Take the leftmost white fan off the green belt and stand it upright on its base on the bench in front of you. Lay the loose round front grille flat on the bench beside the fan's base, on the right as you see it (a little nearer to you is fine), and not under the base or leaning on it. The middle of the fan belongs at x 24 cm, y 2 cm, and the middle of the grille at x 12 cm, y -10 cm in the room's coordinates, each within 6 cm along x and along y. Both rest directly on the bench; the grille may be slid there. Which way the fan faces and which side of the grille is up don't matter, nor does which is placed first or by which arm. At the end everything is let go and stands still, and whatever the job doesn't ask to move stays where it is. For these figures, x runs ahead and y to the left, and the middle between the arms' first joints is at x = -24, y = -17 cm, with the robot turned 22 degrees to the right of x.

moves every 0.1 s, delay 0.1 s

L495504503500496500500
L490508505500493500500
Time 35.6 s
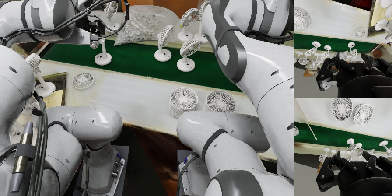C553 R570618398503588548400499508089e543574250 L440616409503588548401498510089e440574259

L480517511501485500500
L471524516502479501500
L475521515501482502500
L473524516501480502500
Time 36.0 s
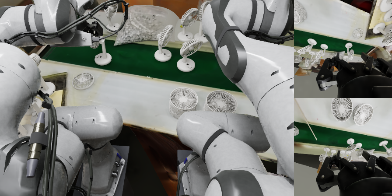C553 R570618398503588548400499508089e543574250 L435621412498587549400499498089e443572261

L471524518501478502500
L476519515502482502500
L473522516501480502500
L470524518502478502500
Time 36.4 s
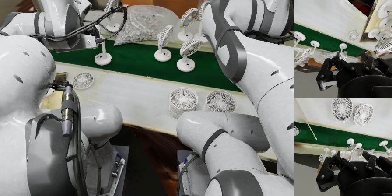C553 R570618398503588548400499508089e543574250 L428627415488587548402498480089e451567266

L475519515502482502500
L473522517501480502500
L471524518501478501500
L476519516502482501500
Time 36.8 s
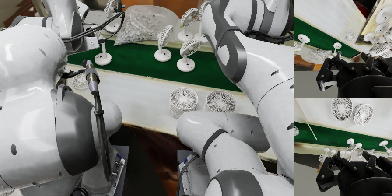C553 R570618398503588548400499508089e543574250 L419635419477586545409497459089e458561276

L473522518502481502500
L471523520502478502500
L476517517502482501500
L475520520501481501500
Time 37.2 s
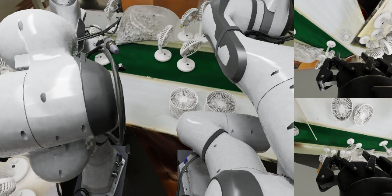C553 R570618398503588548400499508089e543574250 L411642422468586540418496442089e463556288

L472521523502479501500
L477516521502482501500
L476521522502481500500
L474524523502479500500
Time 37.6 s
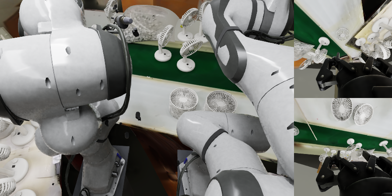C553 R570618398503588548400499508089e543574250 L405648425460585535429496430089e466553299

L480518520502483500500
L479522522503481500500
L477525523503479500500
L482519520503483500500
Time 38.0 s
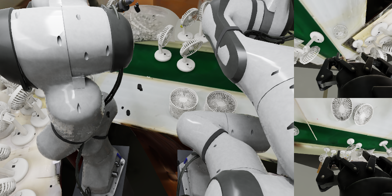C553 R570618398503588548400499508089e543574250 L398655427454584527444495417089e466550313

L481524522503482500500
L479528522504479500500
L484521519503483500500
L483525519503484499500e454497537
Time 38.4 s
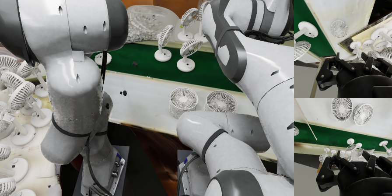C553 R570618398503588548400499508089e543574250 L392664431447583518462496408089e461549327

L482528519503485499500
L479534520503484499500
L479541522503484498500
L480544524503484497500
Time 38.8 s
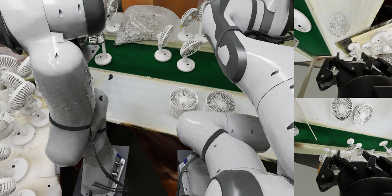C553 R570618398503588548400499508089e543574250 L386673432443581511476495403089e446550336

L482546525504484496500
L487538523504488496500
L490536520503489496500
L492532517503490498500
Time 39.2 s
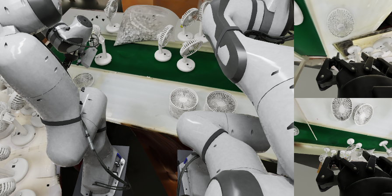C553 R570618398503588548400499508089e543574250 L381683435443582505487497401089e424553342

L492527515502491500500
L493523514502492501500
L494518513502494501500
L494514512502495501500
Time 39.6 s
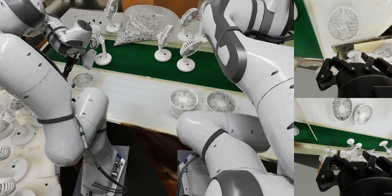C553 R570618398503588548400499508089e543574250 L379692437445583501495498400089e413559347

L494508511502496501500
L494506510502496502500
L494505509502496502500
L495506509502497502500
